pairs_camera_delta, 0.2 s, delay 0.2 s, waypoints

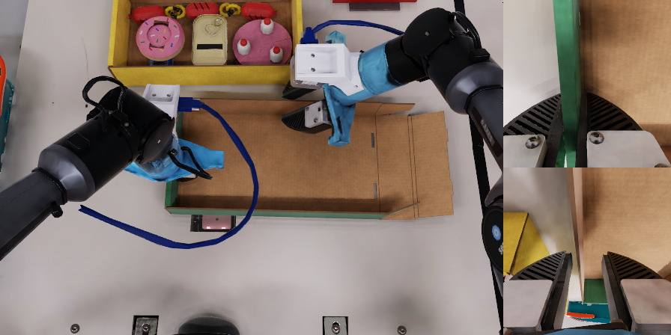R 63 -96 686, -61 18 77, -2 97 -24, 30. L -122 10 688, 1 21 98, 100 2 -1, 10. Camera 834, -1 -27 -96

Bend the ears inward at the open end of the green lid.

R: position x=+11 y=-17 z=-53 rotation rx=+1.4 ry=+3.0 rz=+7.1 grip=+41 | L: position x=-23 y=+11 z=-2 rotation rx=-0.1 ry=+0.3 rz=+0.1 grip=-10
